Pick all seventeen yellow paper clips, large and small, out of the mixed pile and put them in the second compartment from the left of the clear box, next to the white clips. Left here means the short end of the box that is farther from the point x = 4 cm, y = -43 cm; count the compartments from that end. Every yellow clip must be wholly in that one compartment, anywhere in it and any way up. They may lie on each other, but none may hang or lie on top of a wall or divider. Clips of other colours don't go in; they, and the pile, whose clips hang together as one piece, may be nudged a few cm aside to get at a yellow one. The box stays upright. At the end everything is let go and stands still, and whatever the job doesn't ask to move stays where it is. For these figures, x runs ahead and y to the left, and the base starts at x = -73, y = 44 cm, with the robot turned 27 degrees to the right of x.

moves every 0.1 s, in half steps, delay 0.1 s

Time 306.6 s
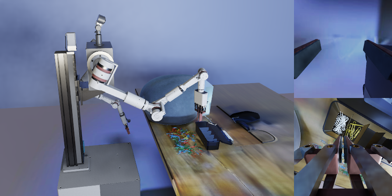C520 R587690676503600507554504416003e516661661 L460801852530595506519500402078e356687841 E500523

R516510493495508503500
R514510492496506501500
R518516493495508503500
R518518493495508503500
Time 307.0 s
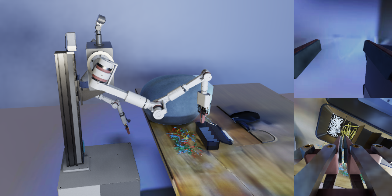C520 R591693674501600503549502413003e518658661 L460801852530595506519500402078e356687841 E500523

R516518493495508503500
R514516492495506503500
R507518497
R500522500
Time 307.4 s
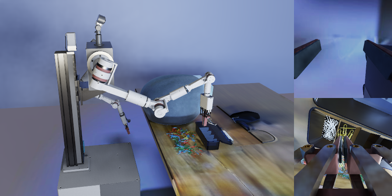C520 R594697673499600500544500410003e519657661 L460801852530595506519500402078e356687841 E500523

R498526500
R500528500
R500528498
R498516500
